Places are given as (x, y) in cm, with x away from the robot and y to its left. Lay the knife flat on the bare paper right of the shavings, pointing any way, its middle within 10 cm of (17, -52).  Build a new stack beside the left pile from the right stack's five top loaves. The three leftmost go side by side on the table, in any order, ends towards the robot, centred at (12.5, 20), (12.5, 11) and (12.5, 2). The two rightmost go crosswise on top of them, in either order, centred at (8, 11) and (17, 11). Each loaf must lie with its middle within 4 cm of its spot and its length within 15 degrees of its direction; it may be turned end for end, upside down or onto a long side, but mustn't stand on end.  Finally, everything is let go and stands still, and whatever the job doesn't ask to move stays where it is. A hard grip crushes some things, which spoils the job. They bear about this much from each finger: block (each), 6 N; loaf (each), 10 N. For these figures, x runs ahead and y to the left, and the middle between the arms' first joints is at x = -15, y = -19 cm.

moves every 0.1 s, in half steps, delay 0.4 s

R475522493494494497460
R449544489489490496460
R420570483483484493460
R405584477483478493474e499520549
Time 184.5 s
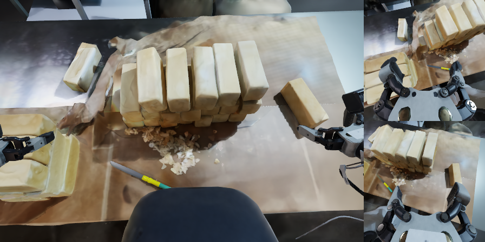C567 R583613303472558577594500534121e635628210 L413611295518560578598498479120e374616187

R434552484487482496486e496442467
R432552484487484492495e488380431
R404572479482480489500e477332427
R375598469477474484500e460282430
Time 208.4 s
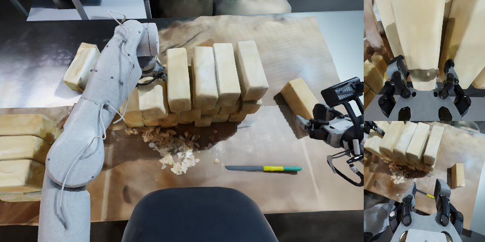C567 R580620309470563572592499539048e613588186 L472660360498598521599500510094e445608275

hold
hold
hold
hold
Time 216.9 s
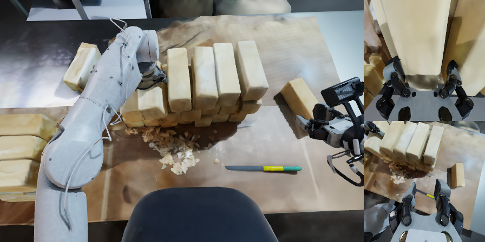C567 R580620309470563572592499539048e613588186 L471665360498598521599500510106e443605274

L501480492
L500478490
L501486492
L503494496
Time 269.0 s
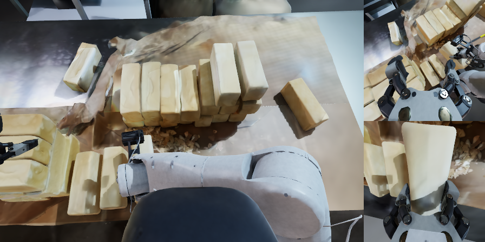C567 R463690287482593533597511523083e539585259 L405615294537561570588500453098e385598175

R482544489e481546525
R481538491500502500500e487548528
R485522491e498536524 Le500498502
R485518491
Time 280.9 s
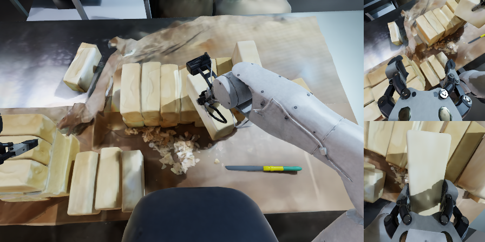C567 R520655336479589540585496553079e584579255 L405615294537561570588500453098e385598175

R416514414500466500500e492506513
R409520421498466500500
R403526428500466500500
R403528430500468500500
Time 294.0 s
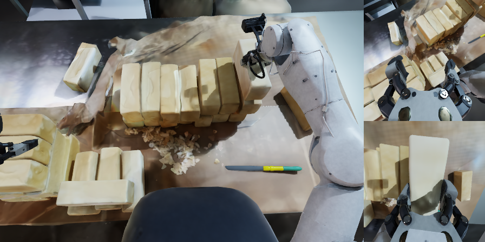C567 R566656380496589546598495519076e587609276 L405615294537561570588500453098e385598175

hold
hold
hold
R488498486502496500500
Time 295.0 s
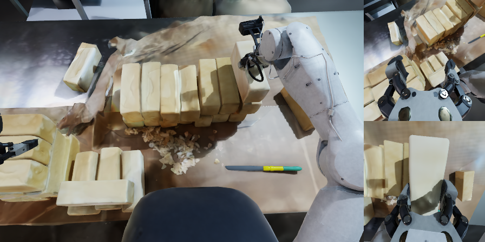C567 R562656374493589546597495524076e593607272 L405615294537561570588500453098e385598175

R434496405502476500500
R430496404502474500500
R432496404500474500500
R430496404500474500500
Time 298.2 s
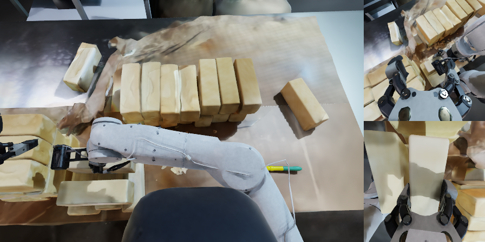C567 R424677290453588501490494599076e531617274 L405615294537561570588500453098e385598175

R495526495
R497516495
R498508498
hold
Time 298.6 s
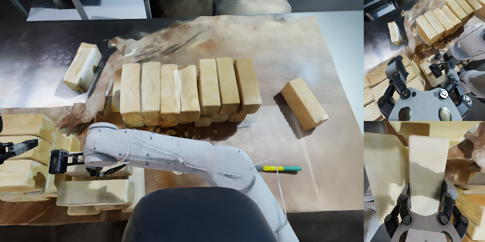C567 R422682288454589499489495599076e528622273 L405615294537561570588500453098e385598175

hold
hold
hold
hold
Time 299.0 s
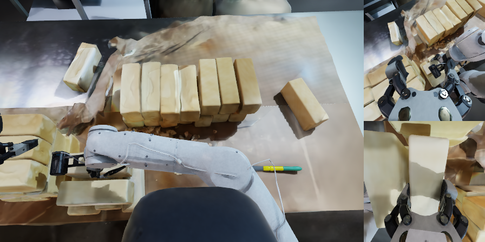C567 R421684288454589499489495599076e527623273 L405615294537561570588500453098e385598175

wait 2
R500500500500498500514
R500498500500498500513
R502498500500500500508
R502498500
R510480500
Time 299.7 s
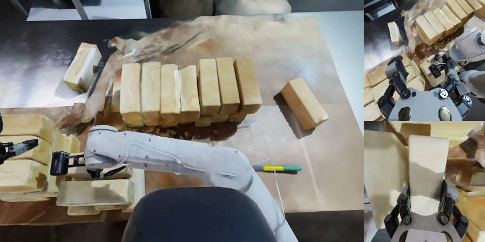C567 R421684288454589499489496599081e527623273 L405615294537561570588500453098e385598175

R518462501
R533438508502504500500
R545424510502506500500e548472517
R569412521500514500500e569466523
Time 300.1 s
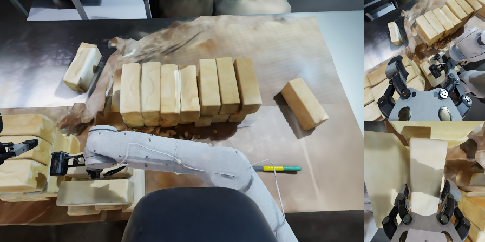C567 R421683288454589499489496599088e529622274 L405615294537561570588500453098e385598175

R587410526500522500500
R606422531500526500500
R615434527500528502500
R624450524500530502500
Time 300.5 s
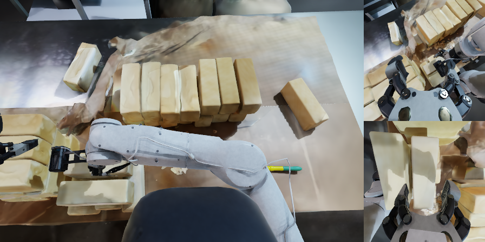C567 R431669290454589502495496600088e538616276 L405615294537561570588500453098e385598175

R626460521500530502500
R631468519500532500500
R631468518500532502500
R629468517500532502500
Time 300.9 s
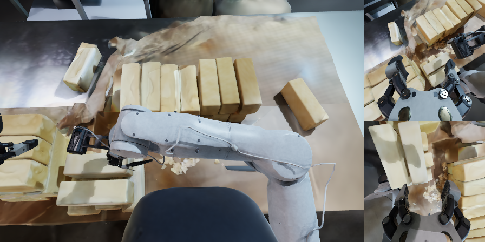C567 R453655296454588511517496598088e559609279 L405615294537561570588500453098e385598175

R631468518500532502500e610478455
R629468517500532502500e608478444
R632468522500534502500
R631470519500534502500
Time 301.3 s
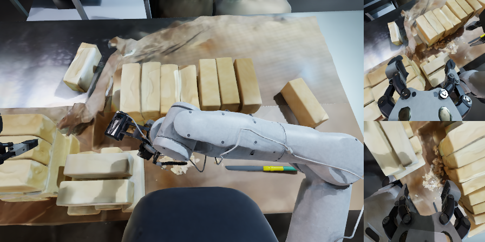C567 R480649300457588522540497591088e582606275 L405615294537561570588500453098e385598175

R631470519500534502500
R617472517500530502500
R607474515500528502500e561498434
R587480512500522502500e547492439
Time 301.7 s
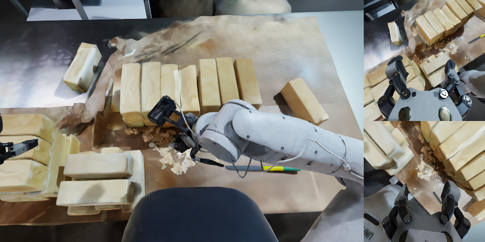C567 R506643304462587531561499579088e602604265 L405615294537561570588500453098e385598175

R575480512502518502500
R542490504500510500500
R514498501
hold
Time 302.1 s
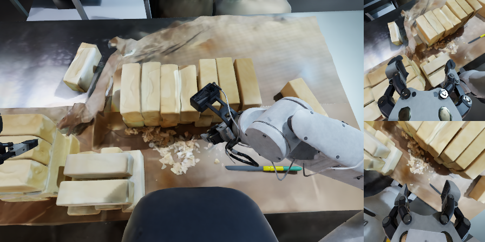C567 R528637307468587538576500565088e615605254 L405615294537561570588500453098e385598175

hold
hold
hold
hold
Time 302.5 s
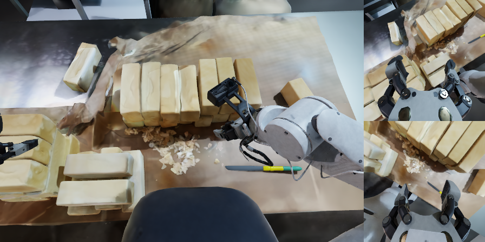C567 R533636308469587539579500562088e618605250 L405615294537561570588500453098e385598175

hold
hold
hold
hold
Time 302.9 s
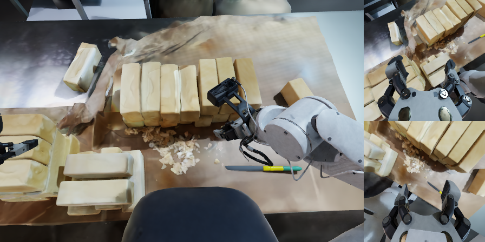C567 R533636308469587539579500562088e618605250 L405615294537561570588500453098e385598175

hold
hold
hold
hold
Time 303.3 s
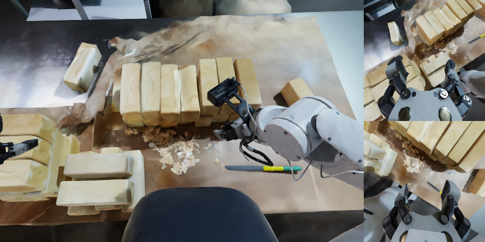C567 R533636308469587539579500562088e618605250 L405615294537561570588500453098e385598175

done
